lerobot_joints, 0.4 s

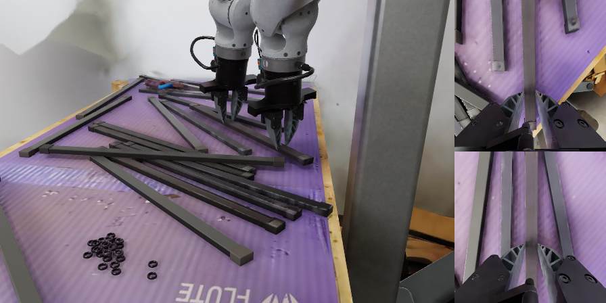R joints -72 -69 28 -51 115 -1 -50, 302 -201 27, 7 -16 -99, -75 -65 5, 20. L joints 69 -84 1 -55 -61 41 20, 166 -47 28, -2 -12 -99, -75 -65 10, 20. Camera 138 737 314, 16 -92 -36, -98 -18 0
{"right_j1.pos": -71.7, "right_j2.pos": -69.3, "right_j3.pos": 28.2, "right_j4.pos": -50.8, "right_j5.pos": 114.6, "right_j6.pos": -1.3, "right_j7.pos": -49.7, "right_grip.pos": 24, "left_j1.pos": 69.2, "left_j2.pos": -84.4, "left_j3.pos": 1.1, "left_j4.pos": -54.6, "left_j5.pos": -60.9, "left_j6.pos": 41.2, "left_j7.pos": 20.3, "left_grip.pos": 25}

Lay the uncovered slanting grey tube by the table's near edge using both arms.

{"right_j1.pos": -72.7, "right_j2.pos": -65.6, "right_j3.pos": 28.7, "right_j4.pos": -58.5, "right_j5.pos": 115.2, "right_j6.pos": -2.5, "right_j7.pos": -53.6, "right_grip.pos": 0, "left_j1.pos": 67.5, "left_j2.pos": -81.3, "left_j3.pos": 2.5, "left_j4.pos": -61.8, "left_j5.pos": -66.2, "left_j6.pos": 42.6, "left_j7.pos": 24.9, "left_grip.pos": 0}
